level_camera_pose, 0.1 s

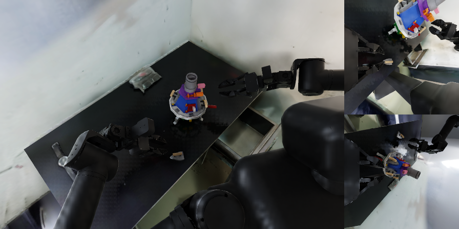R 217 612 537, -92 38 9, -7 -38 92, 22. L -30 689 305, 69 71 15, 15 7 -99, 25. Camera 767, 1 83 56, 100 -1 0
R554653384408538509493462592022 L492672326569571515515507401025

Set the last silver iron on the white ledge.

R559651383411544513490454588022 L496677323570571511515501401027
